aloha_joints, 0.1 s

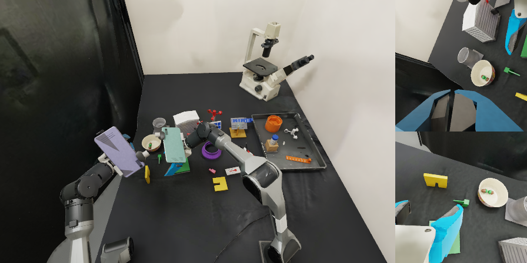R joints 37 118 -104 39 58 55, 351 150 91, 0 61 -79, 98 16 13, 96. L joints 17 54 -60 -32 51 -131, 330 258 270, 87 -15 -47, -49 -43 -76, 52. Camera -112 -6 858, 66 1 -75, 1 -100 -1
[0.300, 0.941, -1.044, -0.564, 0.887, -2.278, 0.35, 0.647, 2.067, -1.822, 0.675, 1.008, 0.967, 0.64]

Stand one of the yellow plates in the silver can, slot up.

[0.300, 0.941, -1.044, -0.564, 0.887, -2.278, 0.35, 0.669, 2.151, -1.907, 0.770, 1.025, 0.998, 0.64]
